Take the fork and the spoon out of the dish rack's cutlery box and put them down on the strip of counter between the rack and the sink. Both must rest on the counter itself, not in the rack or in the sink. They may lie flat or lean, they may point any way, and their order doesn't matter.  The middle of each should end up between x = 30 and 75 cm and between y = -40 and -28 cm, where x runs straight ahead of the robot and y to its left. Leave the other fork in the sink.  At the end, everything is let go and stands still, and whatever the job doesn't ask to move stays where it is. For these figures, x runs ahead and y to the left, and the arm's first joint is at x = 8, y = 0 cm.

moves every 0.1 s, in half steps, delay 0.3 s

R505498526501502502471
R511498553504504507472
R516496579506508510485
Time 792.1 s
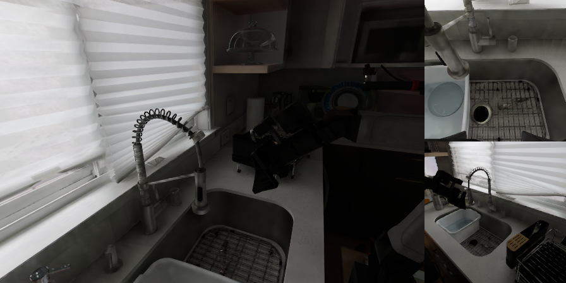C521 R529585381432564535546500589075

R516498585508506510507
R515506583506502510500
R507514552503496505500
R504522553501496502500
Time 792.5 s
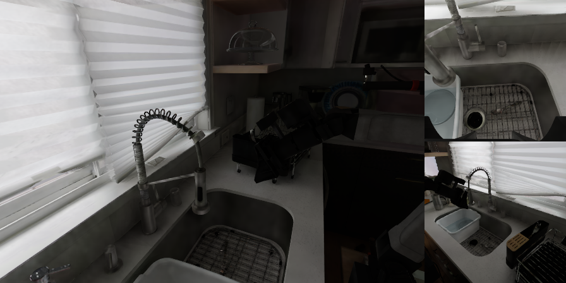C521 R531583391431560541551500586047

R505528559501496502500
R509530575501500504500
R509528558
R505526557501498502500
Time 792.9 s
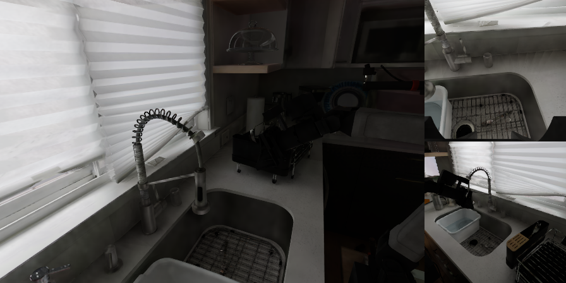C521 R534580402429554546554500584046

R504522561501498504500
R508522577502500507500
R508522562
R504512561505500505500
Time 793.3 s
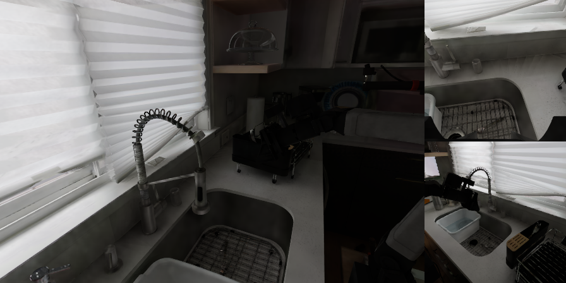C521 R536580412429550549557500582046

R503504567506498508500
R507504583506500510500
R508506569505502505500
R507504566507502506500
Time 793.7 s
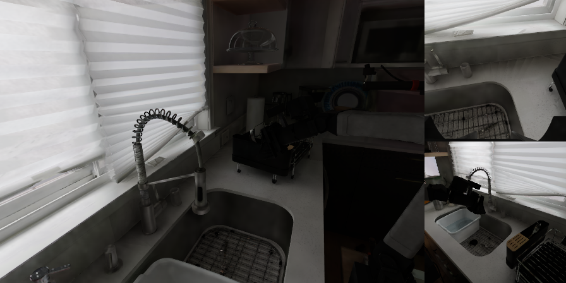C521 R539582423429547552560501580046

R504500568506500508500
R506498585508500510500
R508504569506502508500
R508508569506502508500
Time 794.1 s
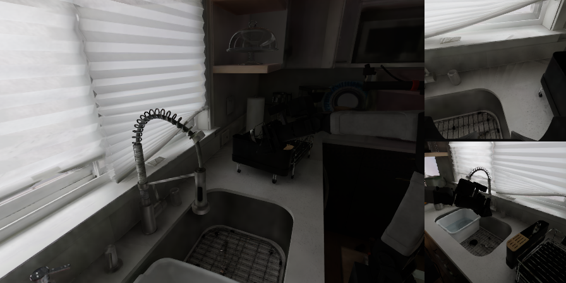C521 R541582434429543556562501578046

R506506568506500508500
R509504588508502510500
R510508569504502507500
R513510568504504507500
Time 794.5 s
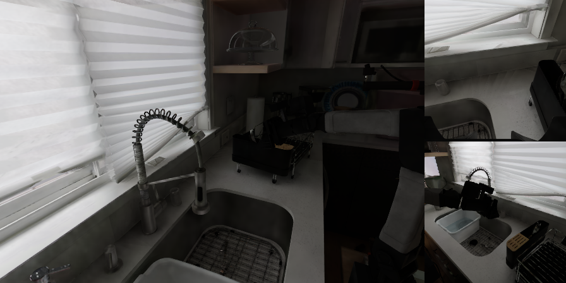C521 R543581445429537560565501576046

R508508569504502507500
R508504585506504510500
R511510567502504507500
R513516568502504509500
